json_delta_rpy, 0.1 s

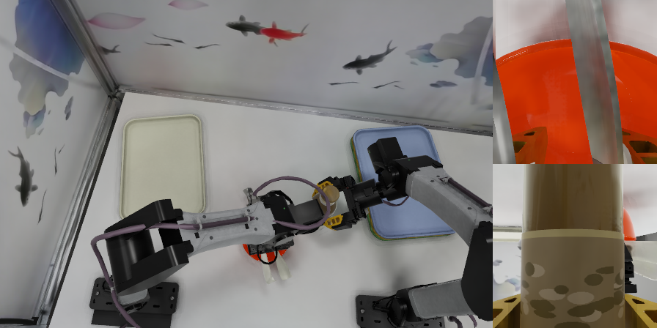R 212 -112 113, -21 84 -51, -97 -25 -1, 57. L 143 11 35, 5 3 -100, 27 -96 -2, 38. Camera -24 60 874, 40 1 -91, 6 -100 2

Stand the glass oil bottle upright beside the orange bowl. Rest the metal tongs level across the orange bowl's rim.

{"right": {"position": {"x": 0.0, "y": -0.6, "z": 0.0}, "rotation": {"roll": 0.0, "pitch": 0.3, "yaw": 0.0}, "grip": 0.17}, "left": {"grip": 0.42}}
